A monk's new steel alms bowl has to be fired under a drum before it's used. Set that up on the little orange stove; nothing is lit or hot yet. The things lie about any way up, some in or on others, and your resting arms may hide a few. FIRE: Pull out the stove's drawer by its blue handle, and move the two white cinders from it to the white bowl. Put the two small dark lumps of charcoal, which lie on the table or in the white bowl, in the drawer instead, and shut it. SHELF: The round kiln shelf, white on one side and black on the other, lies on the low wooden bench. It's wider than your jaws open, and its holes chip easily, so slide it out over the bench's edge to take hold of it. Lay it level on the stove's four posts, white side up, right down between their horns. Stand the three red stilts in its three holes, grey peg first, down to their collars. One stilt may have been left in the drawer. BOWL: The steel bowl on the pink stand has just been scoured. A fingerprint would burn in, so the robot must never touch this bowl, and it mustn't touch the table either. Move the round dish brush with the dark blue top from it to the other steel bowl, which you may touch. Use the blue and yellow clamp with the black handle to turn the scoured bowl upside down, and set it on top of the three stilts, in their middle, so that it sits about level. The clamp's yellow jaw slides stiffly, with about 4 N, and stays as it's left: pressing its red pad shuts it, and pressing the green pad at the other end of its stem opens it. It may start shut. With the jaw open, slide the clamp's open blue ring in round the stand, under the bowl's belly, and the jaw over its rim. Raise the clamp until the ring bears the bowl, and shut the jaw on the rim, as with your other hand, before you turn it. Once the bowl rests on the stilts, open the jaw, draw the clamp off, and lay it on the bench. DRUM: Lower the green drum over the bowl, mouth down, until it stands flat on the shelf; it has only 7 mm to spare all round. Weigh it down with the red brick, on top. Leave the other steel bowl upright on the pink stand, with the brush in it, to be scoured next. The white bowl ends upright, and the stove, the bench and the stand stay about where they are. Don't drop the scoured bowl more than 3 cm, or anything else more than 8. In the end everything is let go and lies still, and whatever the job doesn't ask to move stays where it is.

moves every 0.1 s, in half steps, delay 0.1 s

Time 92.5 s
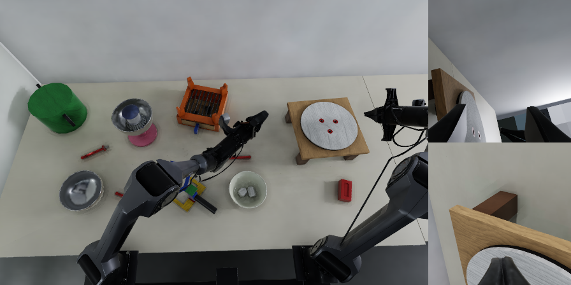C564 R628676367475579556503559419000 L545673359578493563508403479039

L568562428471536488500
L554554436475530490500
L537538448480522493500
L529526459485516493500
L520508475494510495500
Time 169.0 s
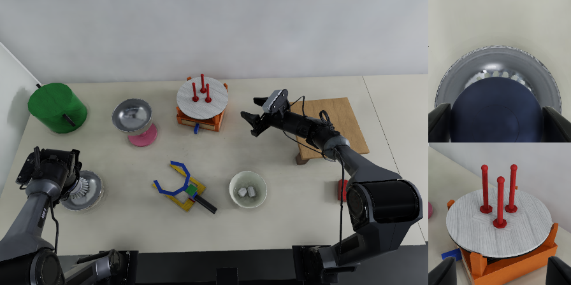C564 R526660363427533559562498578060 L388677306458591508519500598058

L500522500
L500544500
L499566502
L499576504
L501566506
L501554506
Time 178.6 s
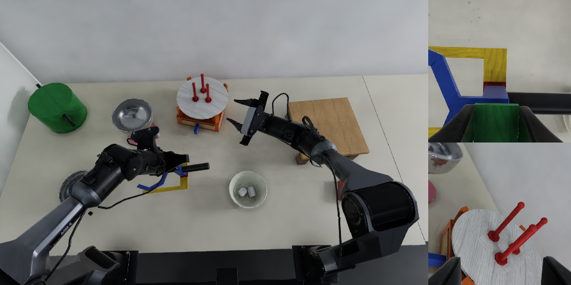C564 R510655357421527555529437572053 L467663318529589536593465512028

R444472477568474461494 L472412556507438458490
R443468479568474461494 L470412555509436459490
R442464480568474461500 L470410555509436459490
R442462480568476461495 L467410556509436459490
R443462479568474461500 L465410556509436459490
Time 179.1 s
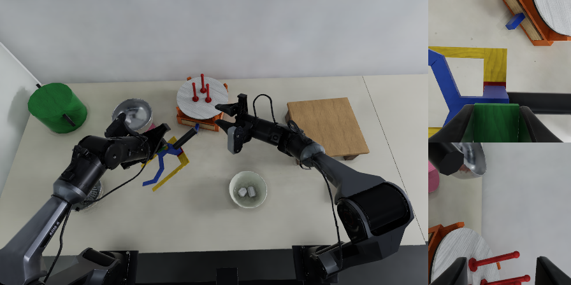C564 R500652353418526550498410543044 L461654328529582548571447547028

R443462479569474462500 L469418547510446465490
R443464479569474462500 L474426540510454470490
R441466478568474461500 L484444528511472483490
R441470478566474460500 L494456518510486490490
R441472478566474460500 L499464512511496496490
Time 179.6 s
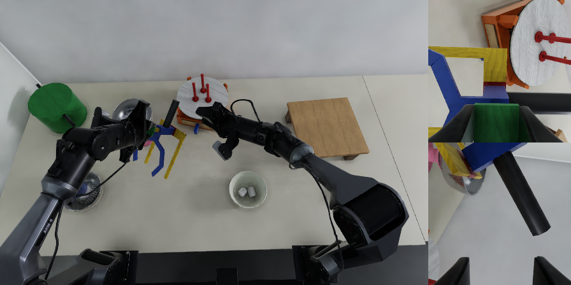C564 R487645349415526545467406492042 L456645336526577559539436566028

R441476478566474460500 L500468510510500497490
R451480482558476464500 L500468510511500499490
R458486485549480469500 L501468508511502499490
R475490493530490480500 L502472507508502499490
R488494499516496489500 L502480504506502499490
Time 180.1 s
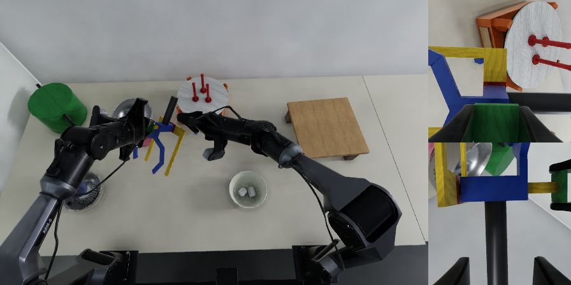C564 R477641344413529540453425453042 L456642337526575561538434565028

R496496502506500495500 L500488500
R498496503 L500494497
R498496503
R498494503
R498496503
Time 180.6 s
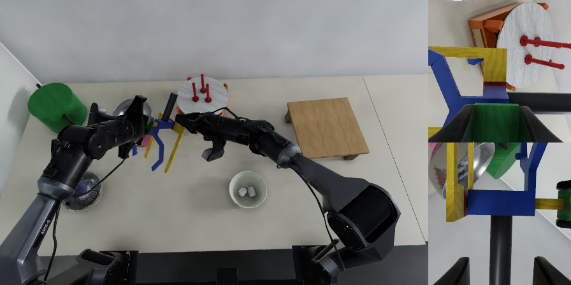C564 R476641344414530541452427451042 L456641337526574562539433563028

hold
hold
hold
hold
R484504508
R465510516
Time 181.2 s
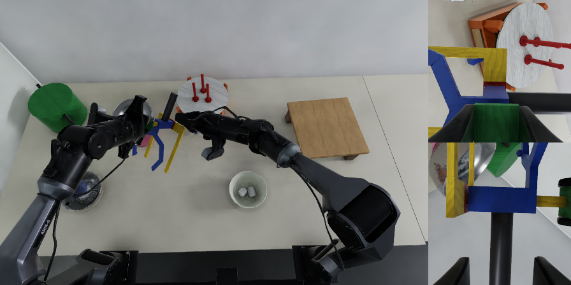C564 R476641345414530541451428451042 L456641337526574562539433563028

R449514524499502502500
R444518527
R450514525
R460510522
R471506518
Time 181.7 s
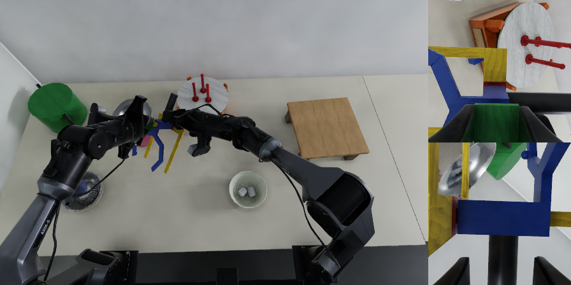C564 R466645349414531541451428452042 L456641337526574562539433563028

R477502513
R487500507
R495498504
R499496502499502502460
R502496501499502502460
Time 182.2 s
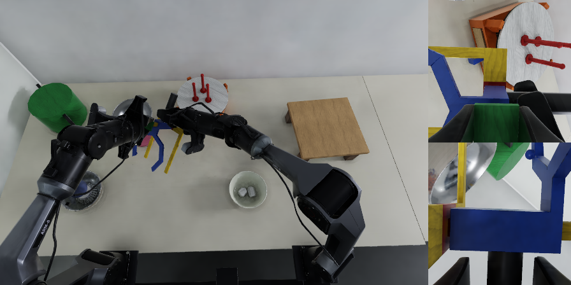C564 R462646351414531542451428451034 L456641337526574562539433564028

R502496501499502502474
R502498501499502502481
R502498501499502502481
R502498501499502502481
hold
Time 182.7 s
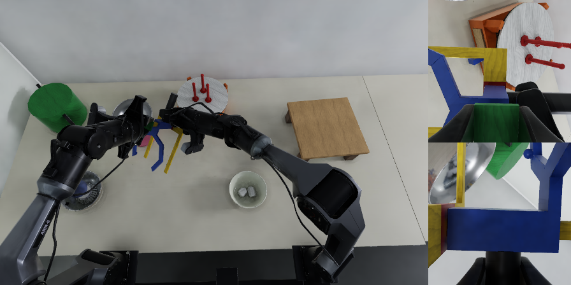C564 R462646351414530542451427452020 L456641337526574562539433563028

hold
hold
hold
L500502500500500500514
L500502500500500500511
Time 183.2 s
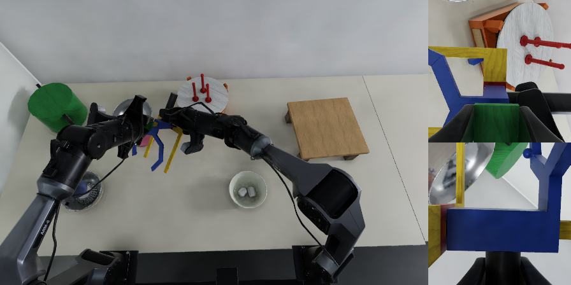C564 R462645351414530542451427452020 L455640337526574562539433563028

L500502500500500500508
R500496497
R498494496
R498494496
R498494496 L494496498
R497494498 L488488496
R497494498 L485484493
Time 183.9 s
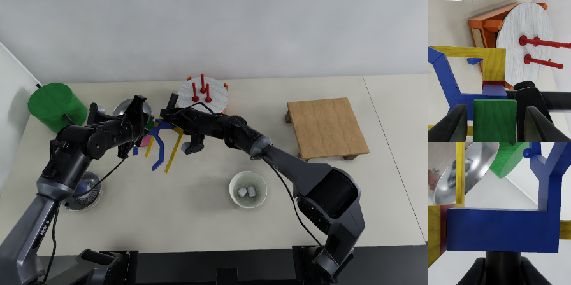C564 R463646352415531543450427453020 L455640337527574562538433563038

R498494496 L483484492
R497494498 L489490491499502502463
R497496498 L495498494498502503463
R498496499 L499500494498502503478
L498502496
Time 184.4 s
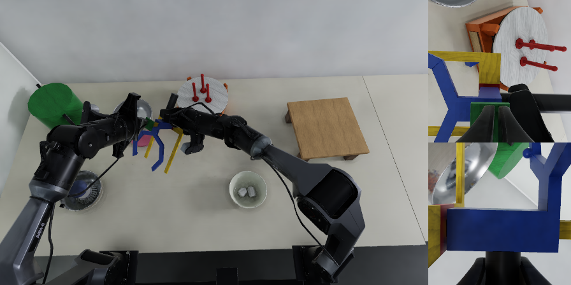C564 R462646351415531542450427453020 L453637337527573563538432563001

L498502496
L498502496
L498502496
L503510502
L510516507
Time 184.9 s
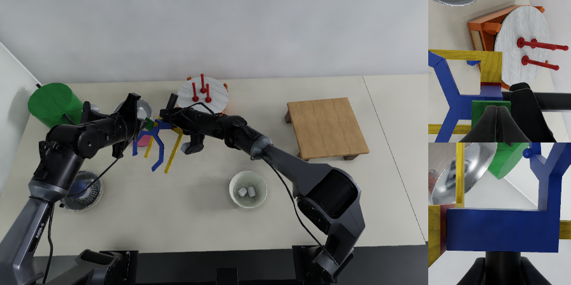C564 R462646351415531542450427453020 L453637336527574562538433563000

L514522511
L518528516
L518532519
L518532519
L520534520
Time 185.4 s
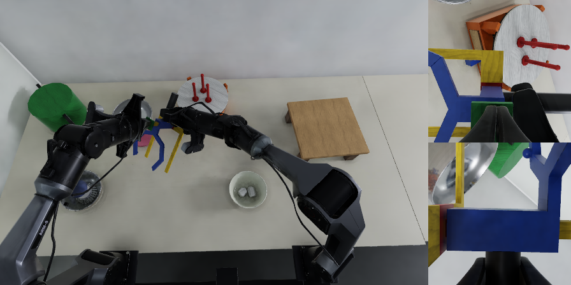C564 R463646352415531543450427453020 L455639338526573563538432562000

R496498495 L520540520
R492498491 L521544519
R491496488 L522544517
R491496488 L516536512
R493496490 L511530509
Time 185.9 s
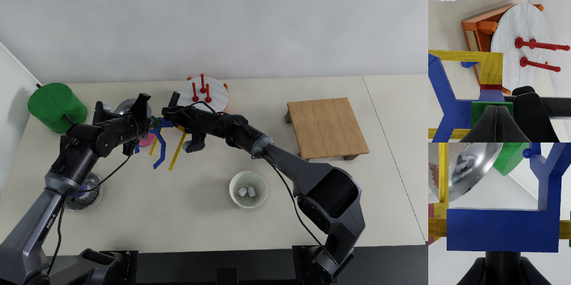C564 R464646353416531544449428454020 L458642341526573564538432562000

R493496490 L509526505
R493498492 L508524506
R495498494 L508522506
R496496495 L506518505
R498498496 L503510502
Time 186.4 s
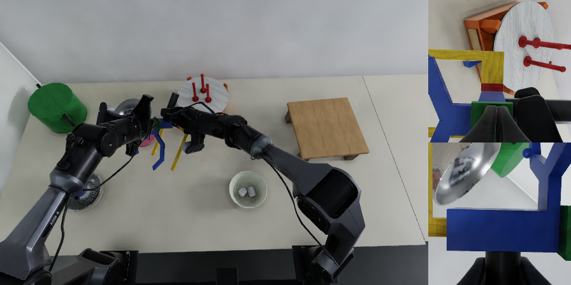C564 R463646352415531543449428453020 L459645341526573563539433563000

L502506501
R498494499 L502504501
R498494499
R498494499
R497494498
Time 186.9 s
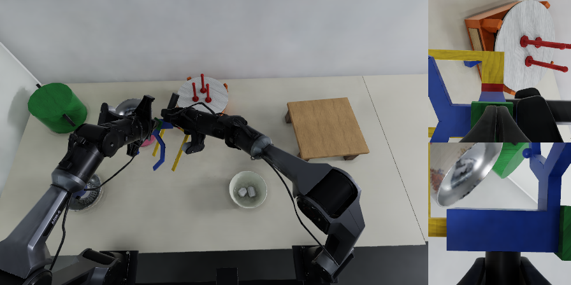C564 R463647352415531543449428453020 L459645341526573563538433563000

R497494498
R497494498
R497494498
R498496499
R498496499
R497496498 L489486491
R498496499 L476470482
R498496499 L461454472500504503500
L449440461501508508500
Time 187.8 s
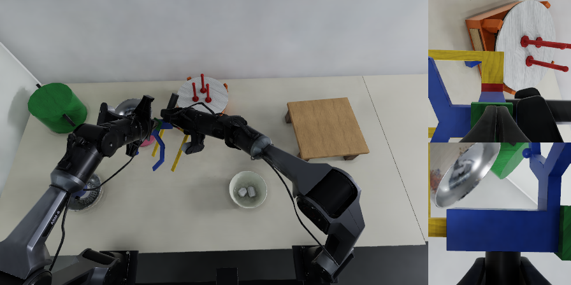C564 R462646351414530541452427452020 L457644340526574562540434563000

R508504509 L440448466508526526500
R519514522499508494490 L435458470512540540500
R510526510482510501490 L432466473517552551500
R499532492464510510490 L434466474517556553500
R481536463443508519490 L435466476519558555500
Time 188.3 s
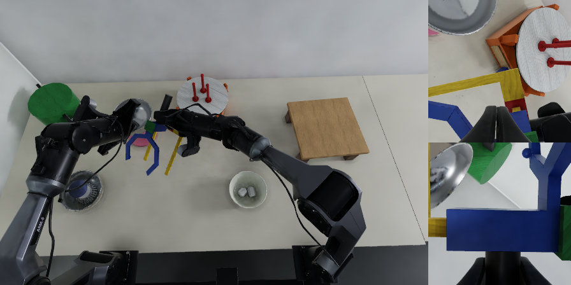C564 R459643347411527538457421456020 L444642336522578558570446547000

R466540439429506526490 L435466476519558555500
R451540422420502529490 L435466476519558555500
R449538418418500531490 L435464476519558555500
R449544423415502528490 L437464474519558555500
R449554425413502524490 L438464475519558555500
